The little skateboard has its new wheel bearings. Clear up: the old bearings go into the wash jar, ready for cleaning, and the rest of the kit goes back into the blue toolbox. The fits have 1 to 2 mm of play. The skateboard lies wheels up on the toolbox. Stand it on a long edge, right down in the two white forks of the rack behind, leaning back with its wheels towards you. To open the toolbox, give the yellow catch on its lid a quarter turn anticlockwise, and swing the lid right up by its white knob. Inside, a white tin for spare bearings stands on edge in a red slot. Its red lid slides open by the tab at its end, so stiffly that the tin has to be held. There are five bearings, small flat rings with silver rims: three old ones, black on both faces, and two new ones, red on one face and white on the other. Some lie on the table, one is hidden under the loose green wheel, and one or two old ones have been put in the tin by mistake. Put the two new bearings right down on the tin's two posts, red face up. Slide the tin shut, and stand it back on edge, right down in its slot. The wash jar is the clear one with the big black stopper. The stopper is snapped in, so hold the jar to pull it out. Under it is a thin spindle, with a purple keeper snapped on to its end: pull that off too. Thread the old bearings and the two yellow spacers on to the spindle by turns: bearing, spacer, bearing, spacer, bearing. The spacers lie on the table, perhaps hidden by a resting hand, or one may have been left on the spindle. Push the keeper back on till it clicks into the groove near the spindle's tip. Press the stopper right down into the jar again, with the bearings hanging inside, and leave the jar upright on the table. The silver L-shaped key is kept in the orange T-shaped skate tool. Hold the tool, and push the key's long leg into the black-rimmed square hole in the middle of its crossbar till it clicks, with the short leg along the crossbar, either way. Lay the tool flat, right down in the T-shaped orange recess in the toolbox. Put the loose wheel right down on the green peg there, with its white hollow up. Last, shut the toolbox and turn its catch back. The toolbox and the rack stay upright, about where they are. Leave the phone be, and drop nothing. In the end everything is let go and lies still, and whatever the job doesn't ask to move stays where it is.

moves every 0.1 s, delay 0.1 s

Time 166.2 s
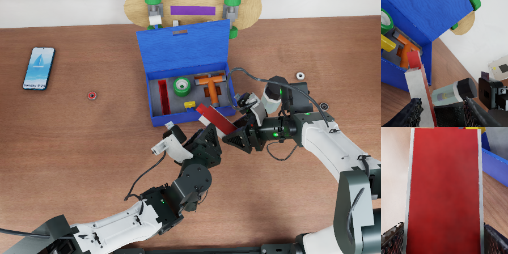C569 R523699322417554514544548576057 L507680320530522593561421499039

R500498501 L495520494506525522500
R500498501 L495521493506526522500
R500498501 L496520492506526521500
R500498501 L497520490506527520500
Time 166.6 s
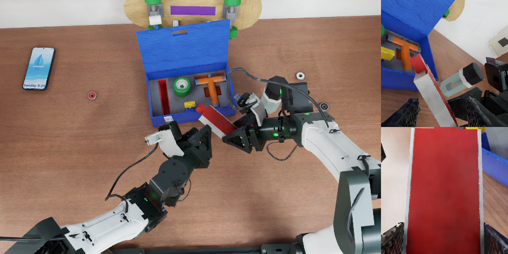C569 R523699322417554514544548576057 L505682321545522586571432480041

R500492501 L498521489507527520500
R500486501 L497521489507527519500
R504490494505497498490 L498521488507527518505
R508496488510494495490 L497522487507528518505
